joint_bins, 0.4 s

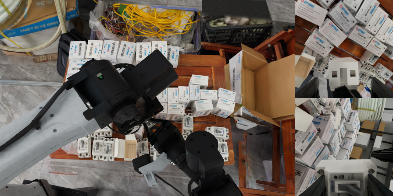R joints 31 52 23 2 -20 -105, 233 -20 167, 54 73 -42, 17 39 90, 45. L joints -43 93 90 -73 -3 -85, 254 6 200, 21 -12 -97, 65 -73 23, 59. Camera 103 -36 703, 36 6 -93, 17 -99 0

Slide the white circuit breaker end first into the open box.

128 128 128 128 128 128 77 130 132 128 129 130 130 150
